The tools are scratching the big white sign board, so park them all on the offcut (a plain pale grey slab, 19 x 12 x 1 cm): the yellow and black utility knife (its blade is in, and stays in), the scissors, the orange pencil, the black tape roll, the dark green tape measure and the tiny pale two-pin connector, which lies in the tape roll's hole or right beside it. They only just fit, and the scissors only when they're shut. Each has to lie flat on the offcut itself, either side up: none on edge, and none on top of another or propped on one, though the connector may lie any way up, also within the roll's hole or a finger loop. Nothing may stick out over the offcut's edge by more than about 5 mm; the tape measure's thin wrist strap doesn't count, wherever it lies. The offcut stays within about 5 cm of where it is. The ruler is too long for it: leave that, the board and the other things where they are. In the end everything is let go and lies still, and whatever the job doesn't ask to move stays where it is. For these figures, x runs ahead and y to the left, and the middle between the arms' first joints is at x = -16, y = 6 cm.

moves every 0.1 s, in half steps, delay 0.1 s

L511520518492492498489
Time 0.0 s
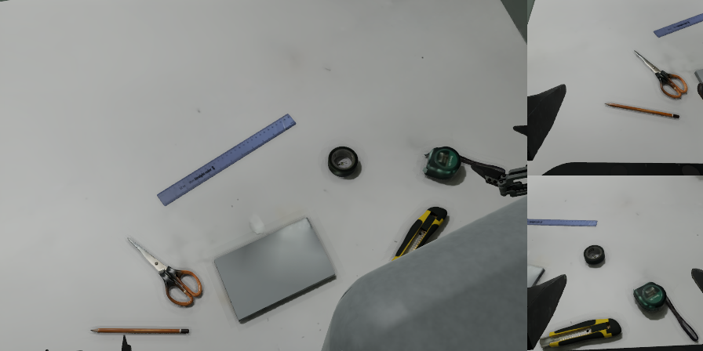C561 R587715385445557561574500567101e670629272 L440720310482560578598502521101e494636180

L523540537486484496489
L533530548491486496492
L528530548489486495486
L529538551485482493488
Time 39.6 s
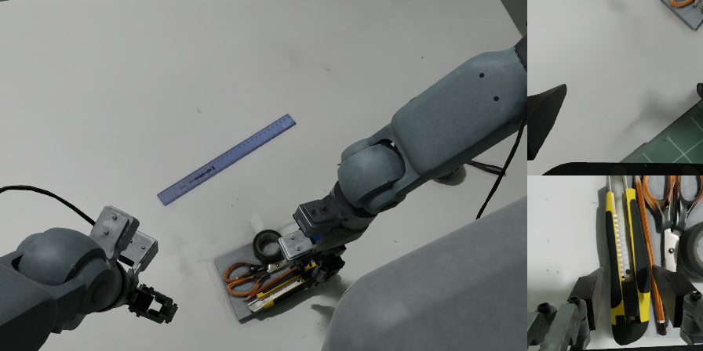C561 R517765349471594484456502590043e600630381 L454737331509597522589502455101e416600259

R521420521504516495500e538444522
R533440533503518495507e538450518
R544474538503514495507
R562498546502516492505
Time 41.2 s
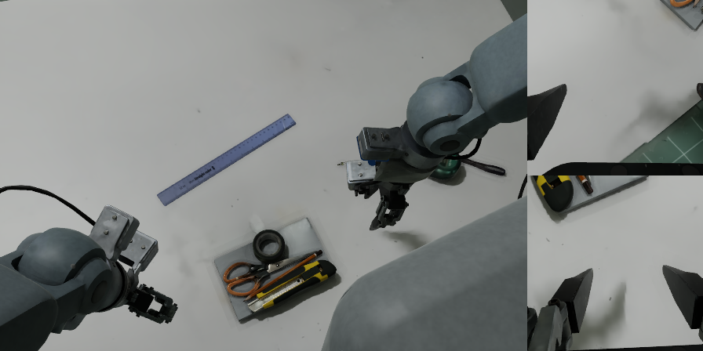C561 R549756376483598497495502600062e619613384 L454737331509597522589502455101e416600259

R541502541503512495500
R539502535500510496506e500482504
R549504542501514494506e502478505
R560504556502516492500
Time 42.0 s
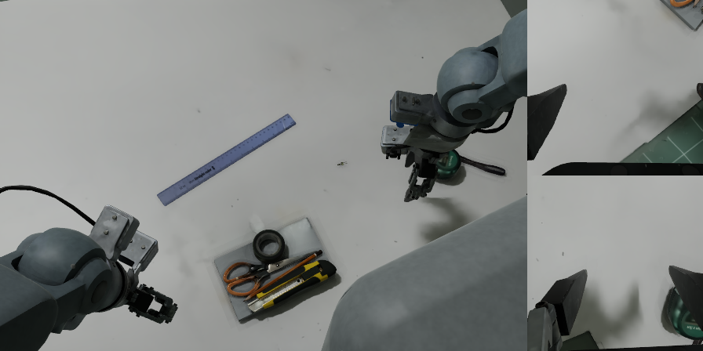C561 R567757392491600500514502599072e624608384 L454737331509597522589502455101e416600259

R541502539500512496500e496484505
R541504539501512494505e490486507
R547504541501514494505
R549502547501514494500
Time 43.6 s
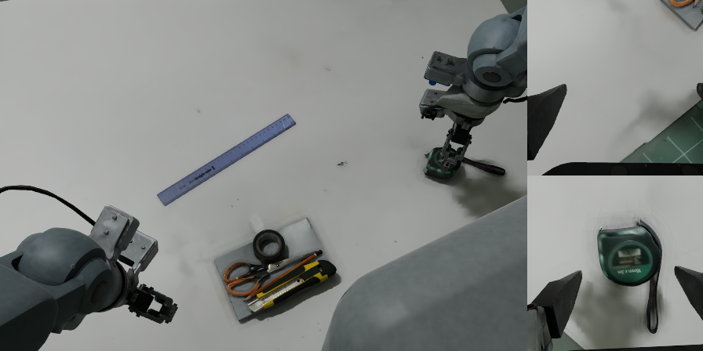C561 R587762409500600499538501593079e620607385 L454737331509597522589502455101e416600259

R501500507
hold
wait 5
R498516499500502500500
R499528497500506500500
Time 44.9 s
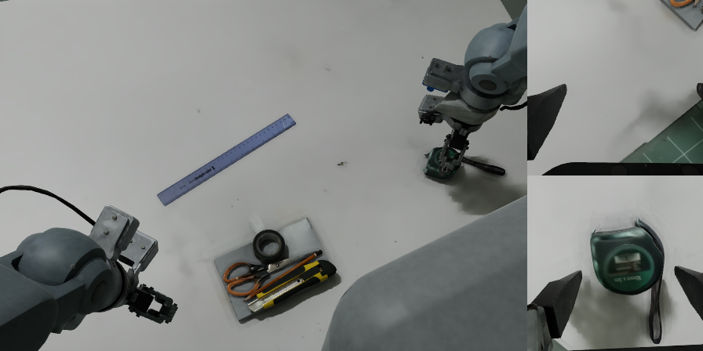C561 R588767409501600499540501592079e618611385 L454737331509597522589502455101e416600259

R498516499e481510502
R499516497e481508502
R502514501
R504516500
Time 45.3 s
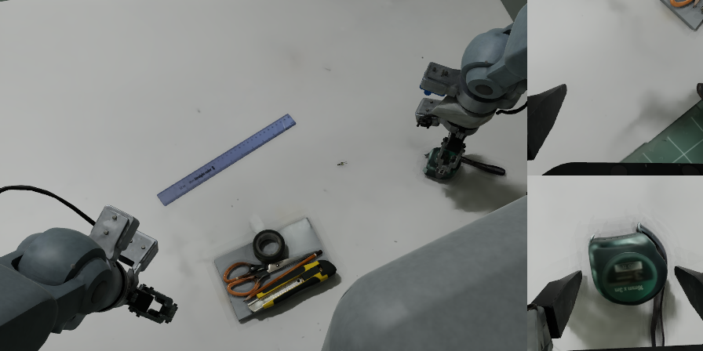C561 R587770410500600499540501591079e615613385 L454737331509597522589502455101e416600259

R503510497
R502504496498502499471
R500502500498502499471
R500502500500500500478
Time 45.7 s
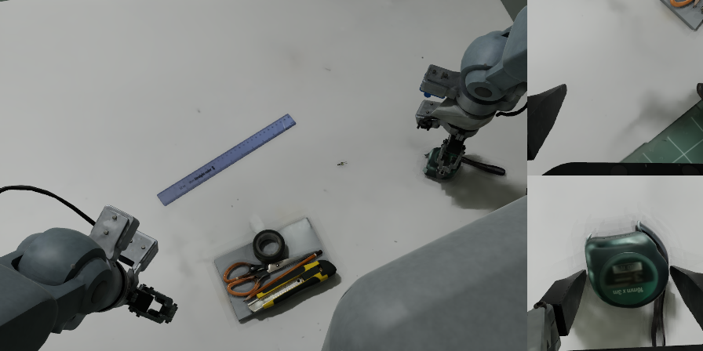C561 R588771410501600499541501591067e614614385 L454737331509597522589502455101e416600259

R500502500500500500488
R500502500500500500488
R501502498500500500488
R501502498
R500502500
R500500500
hold
R492480494500496500490
R483458490500492500490
R458462481499488502490
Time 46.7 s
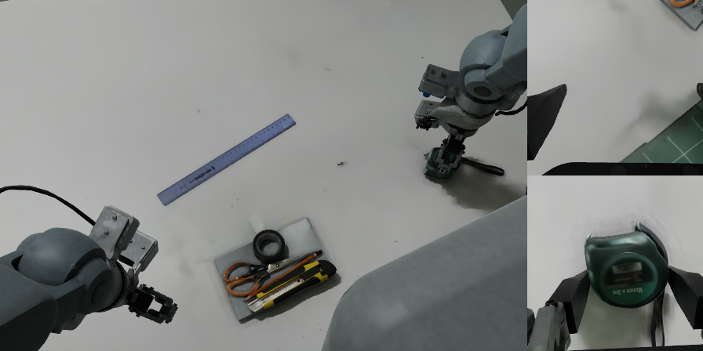C561 R587769409501600499539501592063e614613385 L454737331509597522589502455101e416600259

R440478472499484502490
R435488464498484499490
R434492465500484500490
R434496467500484500490
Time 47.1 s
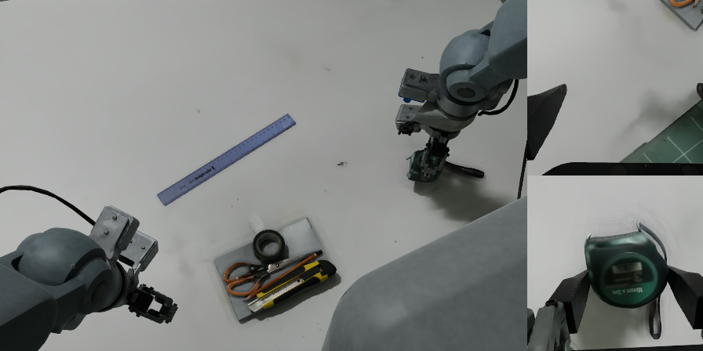C561 R578765405501600499531501595063e611609387 L454737331509597522589502455101e416600259

R431498464500484500490
R455498479500490500490
R456498480500490500490
R449498477500486500490e450496503
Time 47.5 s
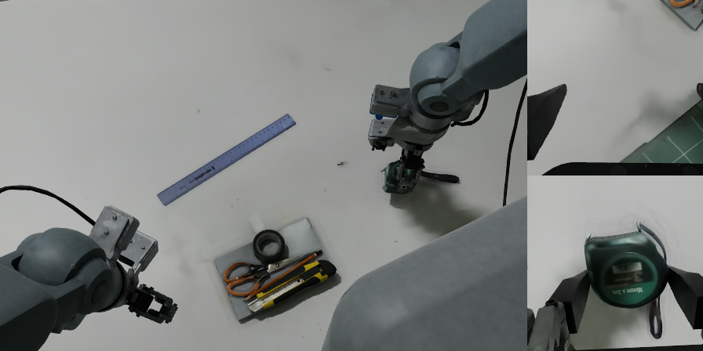C561 R565765398501600499520501598063e603610388 L454737331509597522589502455101e416600259

R427498466497482501490e437498502
R458498481500488500490
R464500483501490498490
R449500477501488498490
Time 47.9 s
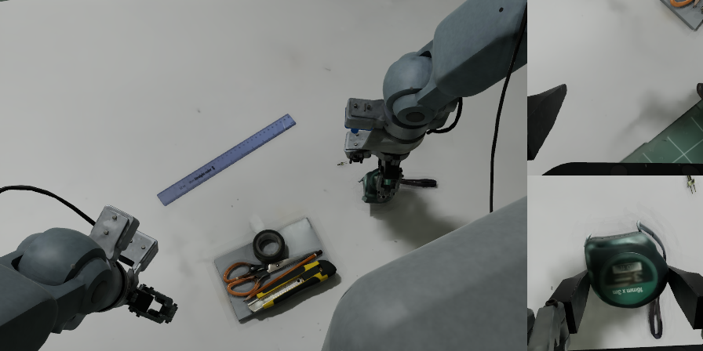C561 R555765394500600499511501599063e596610388 L454737331509597522589502455101e416600259

R428500465500484500490
R458498481500490500490e453494496
R462500482500490500490e453494496
R454498481501486498490
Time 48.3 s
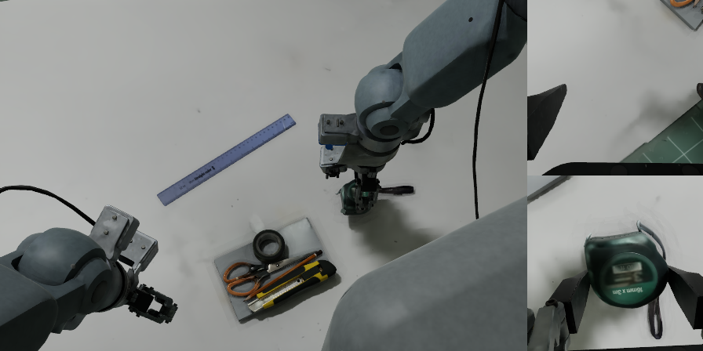C561 R544765388501600499502501600063e586611387 L454737331509597522589502455101e416600259

R433498469500482500490
R456498480500490500490
R461500480498490499490
R456502475498488499490
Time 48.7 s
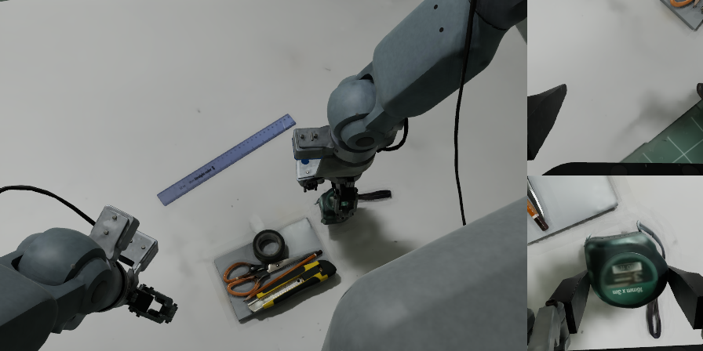C561 R535765383501600499493501600063e577611385 L454737331509597522589502455101e416600259

R444500468500486500490
R461500475500490500490
R472500480500494500490
R479500484
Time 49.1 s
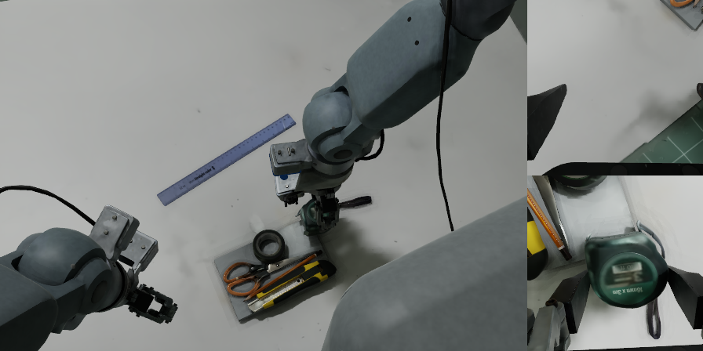C561 R526765378501600499485501599063e571612383 L454737331509597522589502455101e416600259

R479500484500496500490
R482500487
R487500490
R489500491501498498490
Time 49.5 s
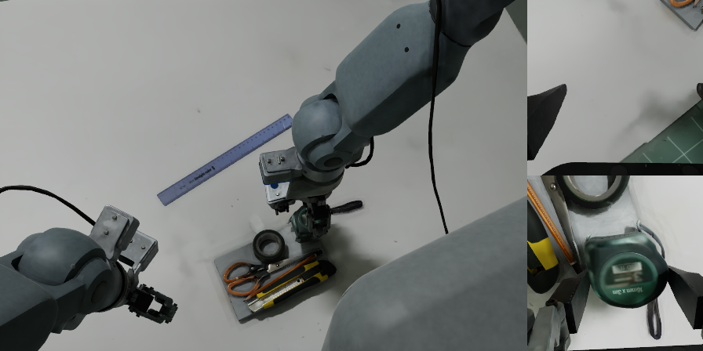C561 R522766375501600499482501598063e568613382 L454737331509597522589502455101e416600259

R488500492
R486500491e499508497
R490500493500498500490e503508499
R495500496
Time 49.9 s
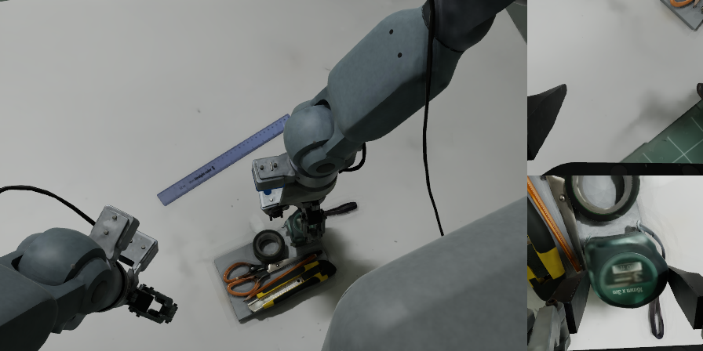C561 R520766373501600499481501598063e567614381 L454737331509597522589502455101e416600259

hold
hold
hold
R501502498500502500490
R500506496500504500490
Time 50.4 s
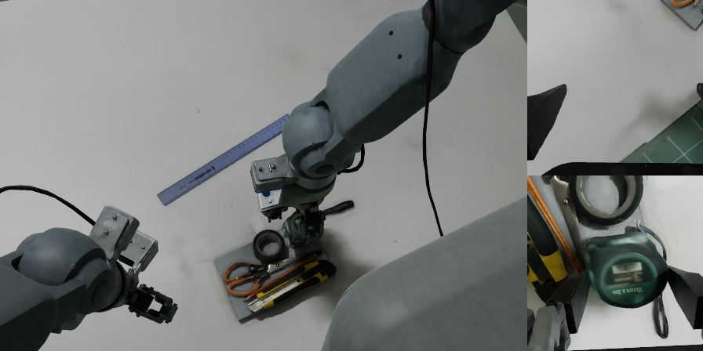C561 R520766373501600499480501598063e567615381 L454737331509597522589502455101e416600259

R500508496
R500510500
R499510502
R497510501
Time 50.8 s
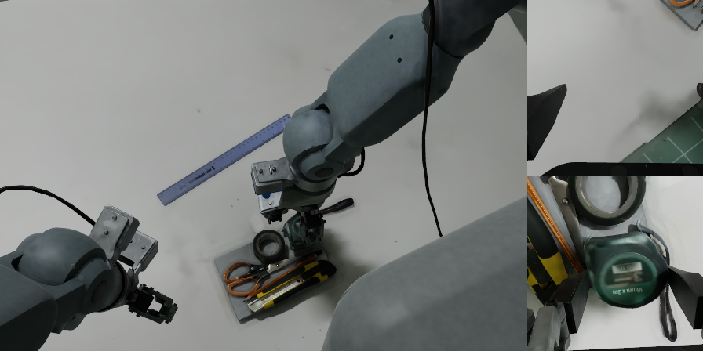C561 R520768372501600499482501598063e567616381 L454737331509597522589502455101e416600259

R495506496
R496502494
R494500493
R494500493
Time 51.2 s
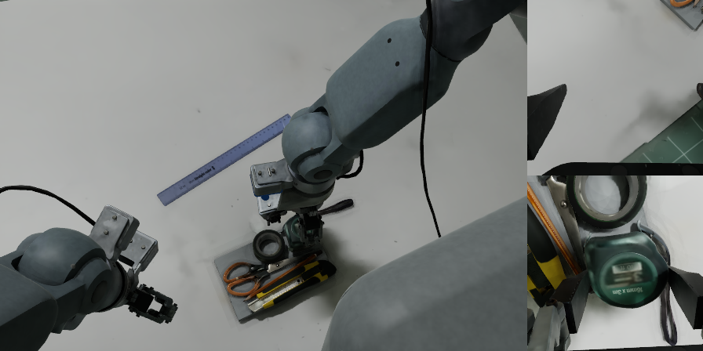C561 R519768372501600499482501598063e567617380 L454737331509597522589502455101e416600259

R496500494
R497500497
hold
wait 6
R500500500500500500514
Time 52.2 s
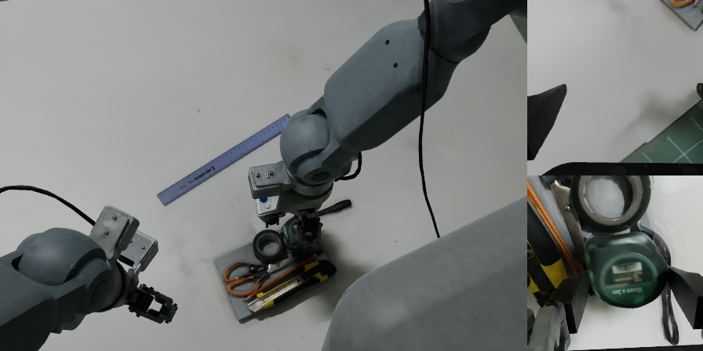C561 R519768371501600499482501598063e566617380 L454737331509597522589502455101e416600259

R500500500500500500508
R500500500500500500505
hold
hold
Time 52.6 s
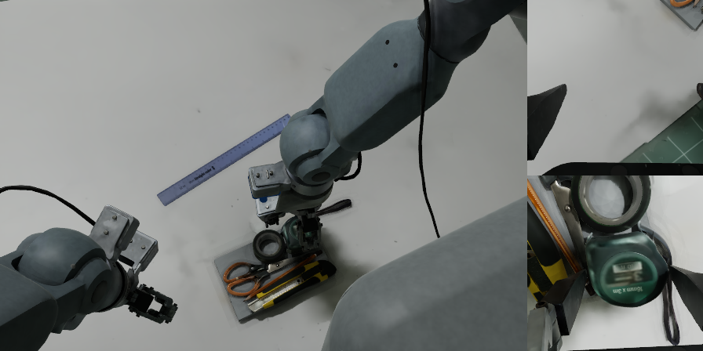C561 R519768371501600499482501598071e566617380 L454737331509597522589502455101e416600259

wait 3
R500498500
R500496500
R500492500
R499490502
R501486503
R502482505
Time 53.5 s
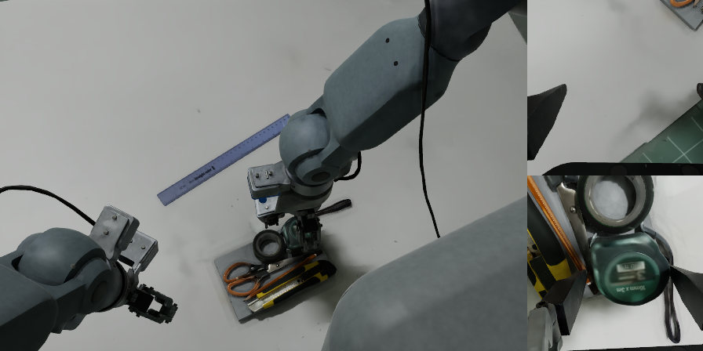C561 R519767370501600499481501598070e566616381 L454737331509597522589502455101e416600259

R502476505
R500472504
R506448511500498500494
R510426522500496500494
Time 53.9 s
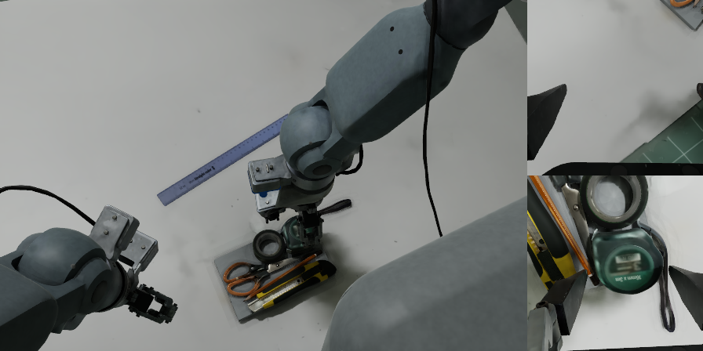C561 R519762371501600499481501598070e568612382 L454737331509597522589502455101e416600259

R520448547500494500484
R530480558500494500487
R541500565500496500491
R537504572500496500486
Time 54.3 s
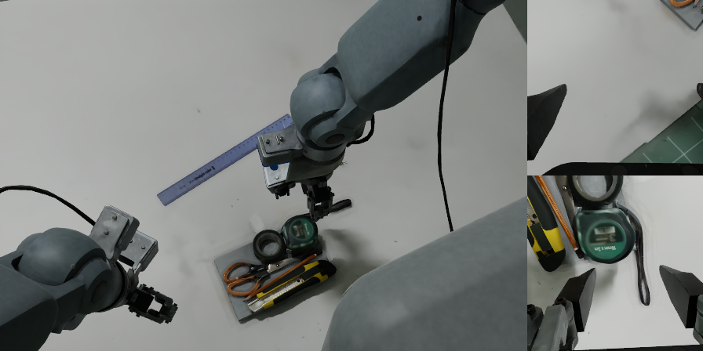C561 R523754379501600499477502597055e571603385 L454737331509597522589502455101e416600259

R536508574501496498488
R535508571503496499491
R535508571502496501486
R539510573500496500488
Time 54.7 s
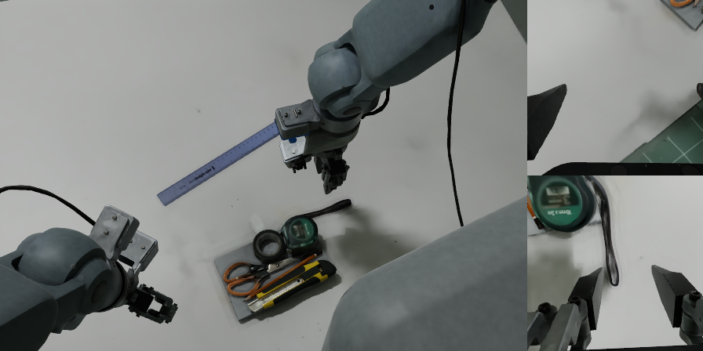C561 R529755391501600499473502596041e574603386 L454737331509597522589502455101e416600259

R539510573503496499491
R537520568503496499486e526526501
R532524559500496500488e527536499
R528524550500500500491
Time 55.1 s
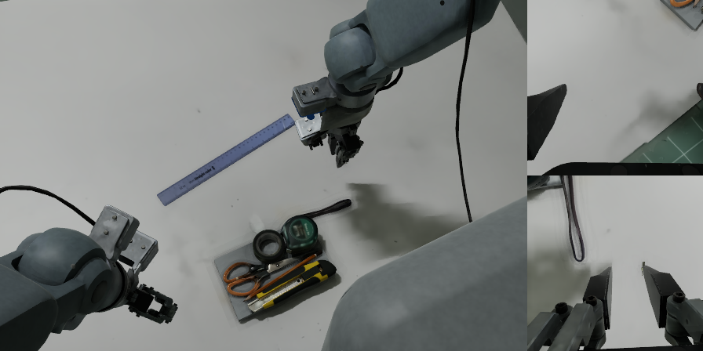C561 R536758404501600499469501595025e577605386 L454737331509597522589502455101e416600259

R518516541
R511522523500498500500
R508526510
R505526504e510534493
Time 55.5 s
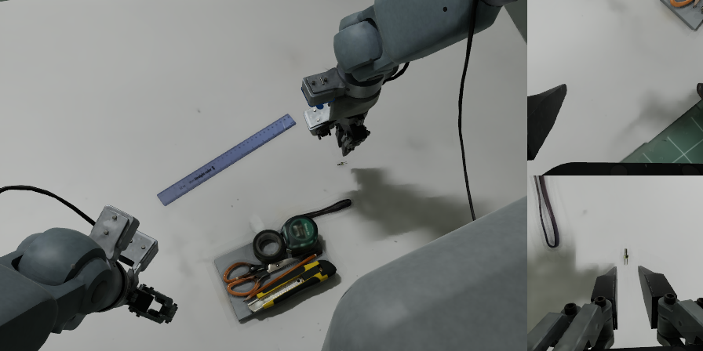C561 R539763410501600499468501595019e578611386 L454737331509597522589502455101e416600259

R506520507e515530496
R502516505500500500500
R504514506
R503514503
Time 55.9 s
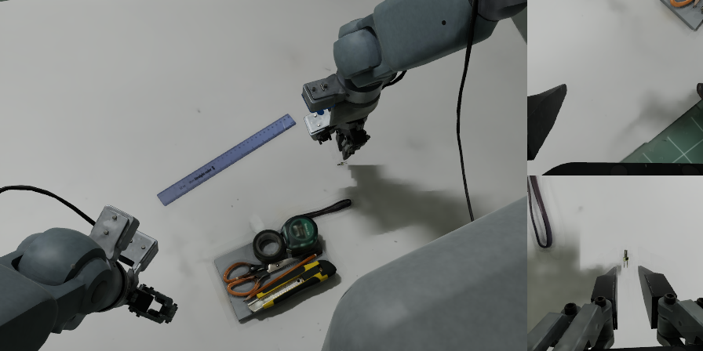C561 R540766411501600499467501594019e579616385 L454737331509597522589502455101e416600259

R504514502
R504512502
R501506503e512512499
R504502502e513508500
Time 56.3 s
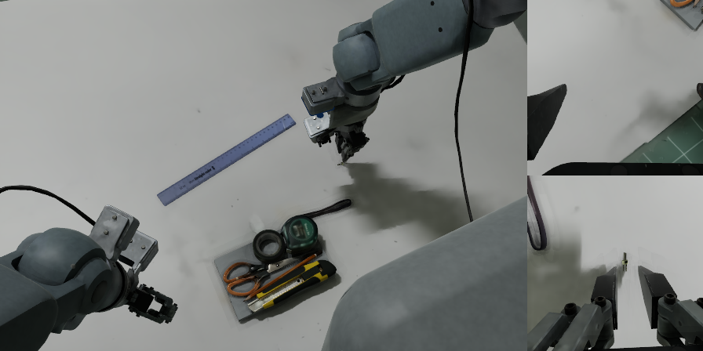C561 R540769411502600500466501594019e579618384 L454737331509597522589502455101e416600259

hold
R504500502
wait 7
R502510501
R503518499
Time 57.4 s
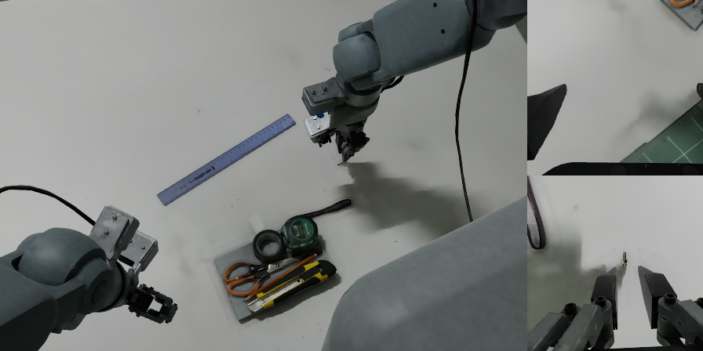C561 R540769412502600499467501594019e580620383 L454737331509597522589502455101e416600259

R500520496
R497516497
R498512499
R497510501e509516495
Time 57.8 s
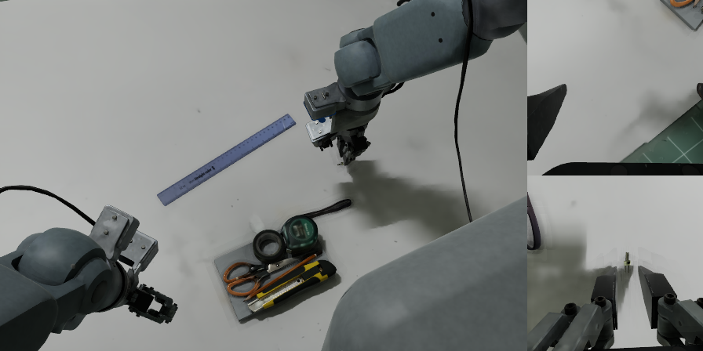C561 R541772411502600499467501594019e579623382 L454737331509597522589502455101e416600259

R496510498e510518493
R496510498
R497508501
R497506501
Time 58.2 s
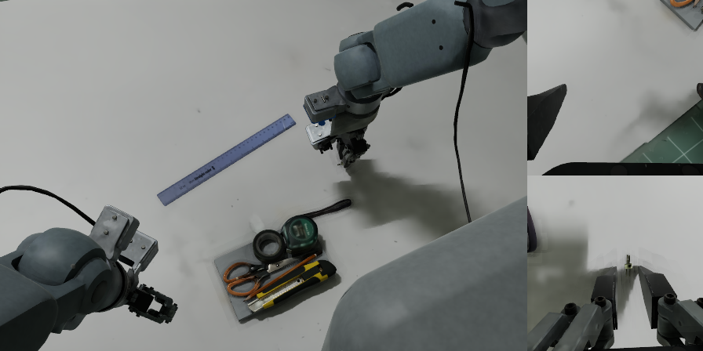C561 R541774411502600499467501594019e581626381 L454737331509597522589502455101e416600259

R493504497
R495502497499498502481
R494500499499498502481
R496500498500498500489
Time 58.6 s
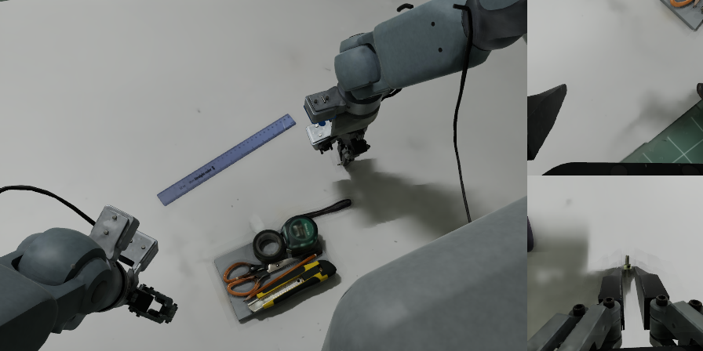C561 R541775412501600499467501594008e580626381 L454737331509597522589502455101e416600259

R496500498
R495500497
hold
hold
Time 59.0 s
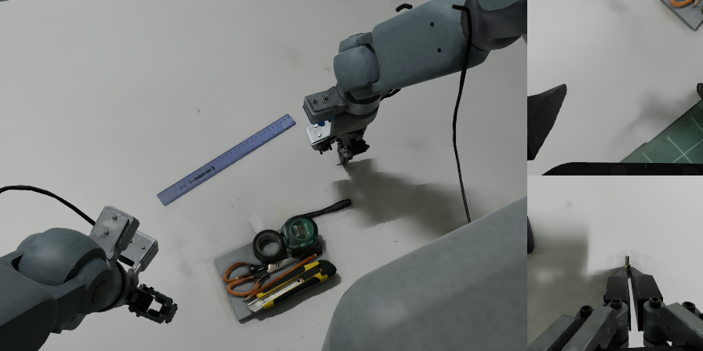C561 R540775411501600499466501594005e580626381 L454737331509597522589502455101e416600259

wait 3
R500474500
R500450500
R482428483
R465424457
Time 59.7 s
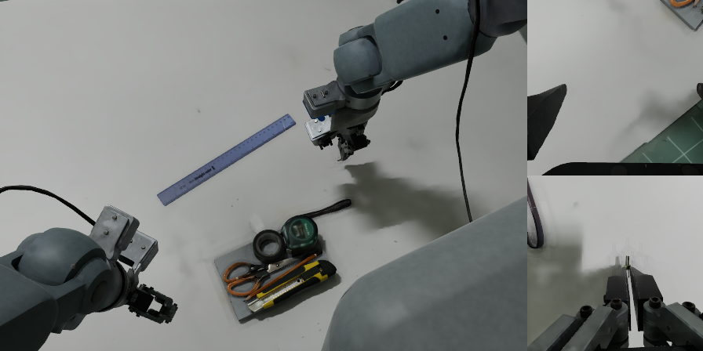C561 R540769411502600500466501594005e582621383 L454737331509597522589502455101e416600259

R449450434e512464512
R450478433e501492503
R454496433
R470498455
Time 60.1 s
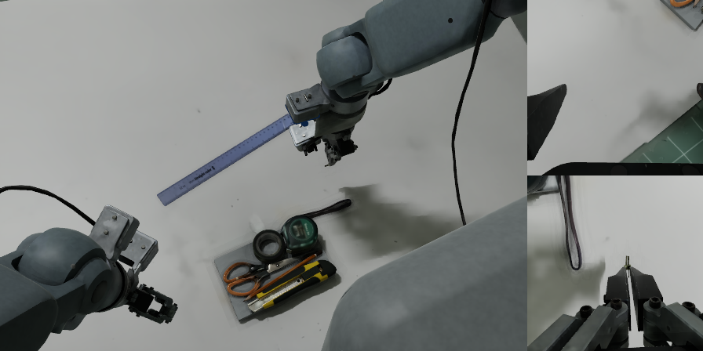C561 R533761403502600500466501594005e584614386 L454737331509597522589502455101e416600259

R467500456
R463500452
R447500434
R467500456
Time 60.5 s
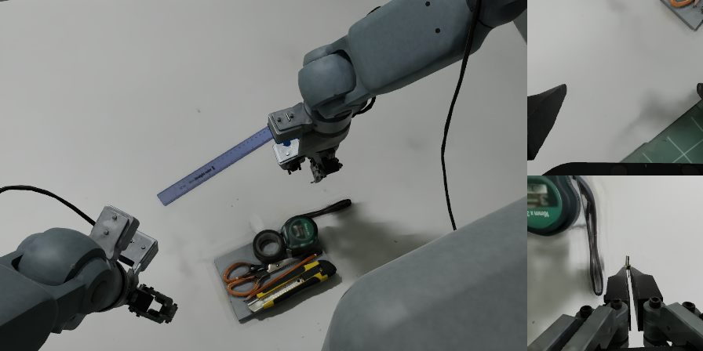C561 R525760392502600500466501594005e580615385 L454737331509597522589502455101e416600259

R470500460
R464500455e467500491
R448500432e455502488
R470500460
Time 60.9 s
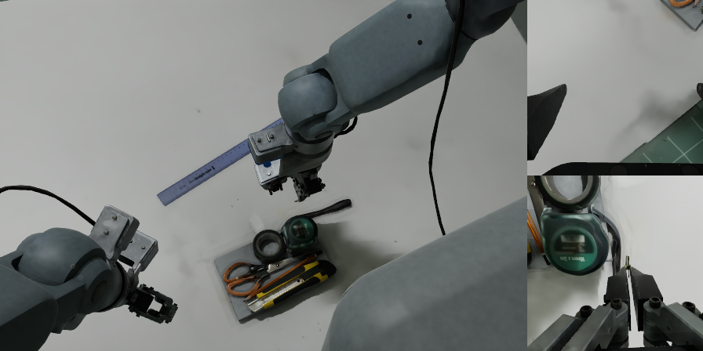C561 R517760382501600499467501594005e575616383 L454737331509597522589502455101e416600259

R476502467
R467504461
R458502448
R468502459e468500488
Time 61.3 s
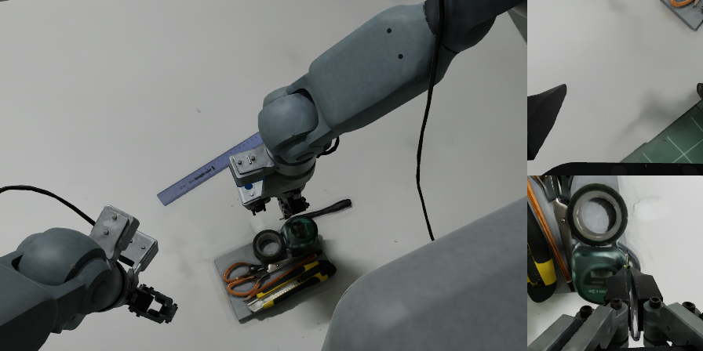C561 R512761375502600500466501594005e570618381 L454737331509597522589502455101e416600259

R483502479e475492493
R487508490
R492514494
R490516489
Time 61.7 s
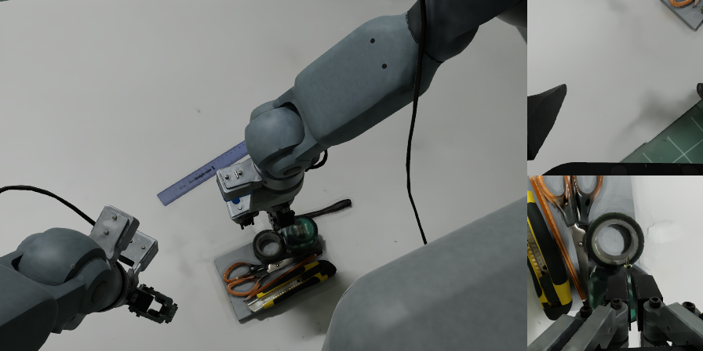C561 R507762369502600499466501594005e565618379 L454737331509597522589502455101e416600259

R492514488
R490510493
R493510492e482500492
R493510492e480498491
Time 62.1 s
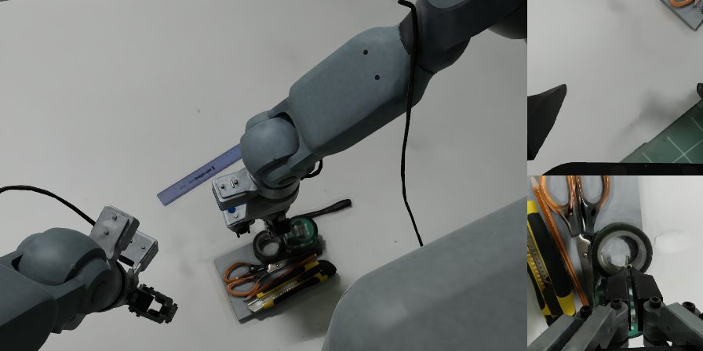C561 R506764367502600499466502594005e563621378 L454737331509597522589502455101e416600259

R493510497
R493506501
R496504498
hold
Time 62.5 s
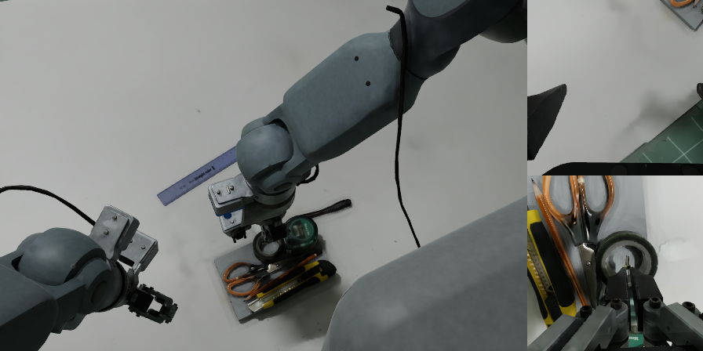C561 R505765366502600499466501594005e560621376 L454737331509597522589502455101e416600259

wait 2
R498512499
R498520499
R501516498
R500512500
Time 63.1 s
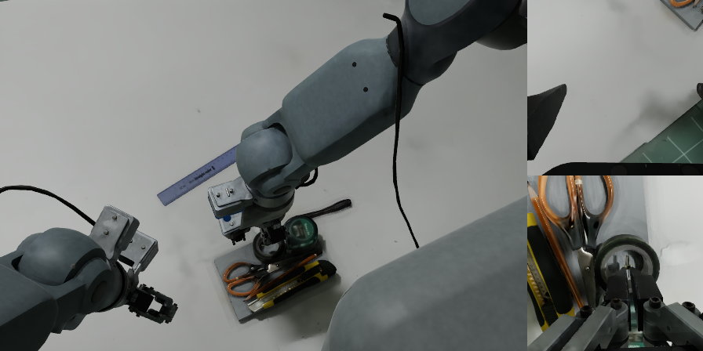C561 R504768366501600499466501594005e559623375 L454737331509597522589502455101e416600259

R500512500
R501516498
R501514498
R500512500
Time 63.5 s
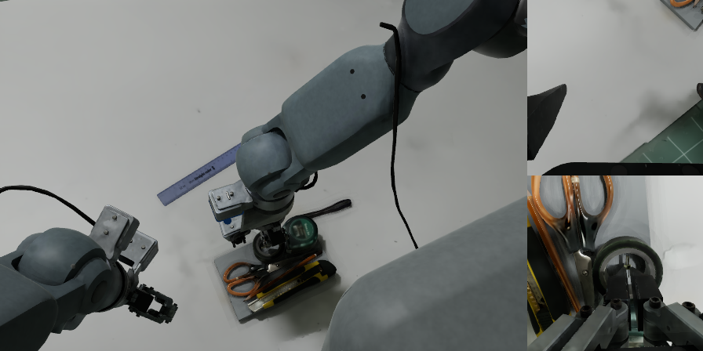C561 R504770366501600499466501594005e559624374 L454737331509597522589502455101e416600259

R500510500
R501510498
R499504497
hold
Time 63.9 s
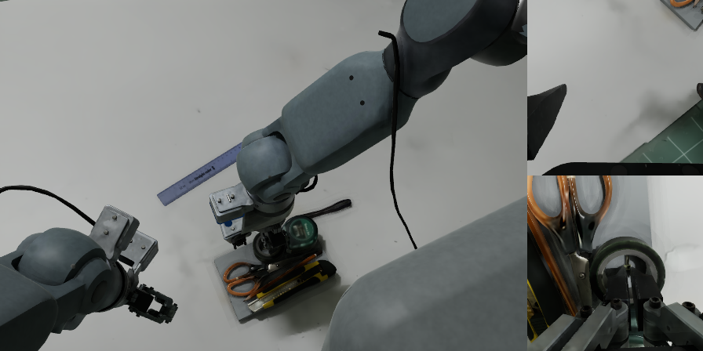C561 R504772366502600500466501594005e559626373 L454737331509597522589502455101e416600259

hold
hold
R498500499500500500514
R498500499500500500505
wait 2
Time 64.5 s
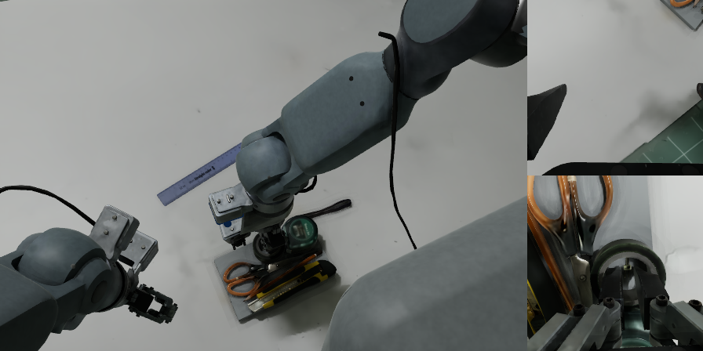C561 R504772366501600499466501594010e559627373 L454737331509597522589502455101e416600259

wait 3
R500498500
R501494498
R501496498500500500506
R502498501500500500506
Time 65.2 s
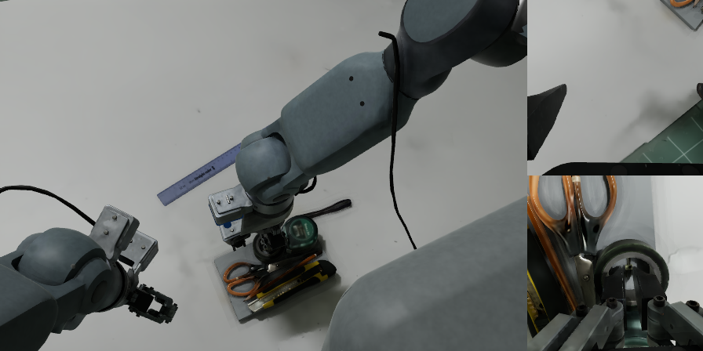C561 R504772365502600499466501594009e559627373 L454737331509597522589502455101e416600259

R503498503500500500508
R503498503502500501505
R503500503
hold
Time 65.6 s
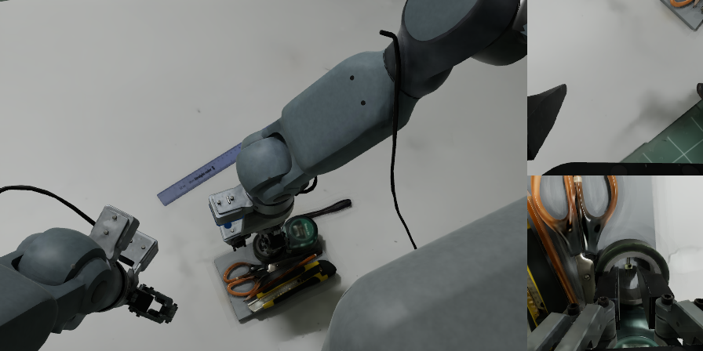C561 R504772365501600499466501594017e559626373 L454737331509597522589502455101e416600259

hold
hold
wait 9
R500500500500500500511
R500500500500500500511
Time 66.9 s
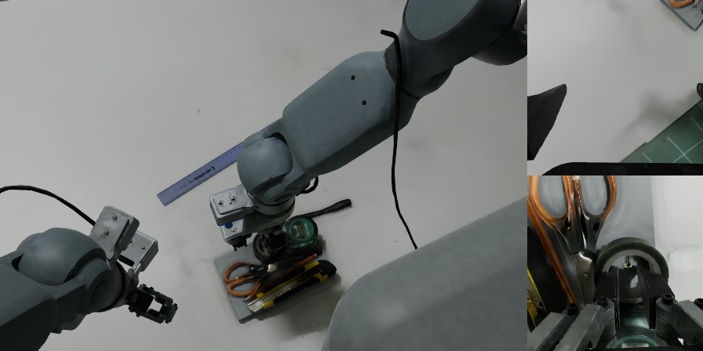C561 R505772365501600500466501594019e559626373 L454737331509597522589502455101e416600259

R500500500500500500508
hold
hold
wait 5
R500500500498500499491
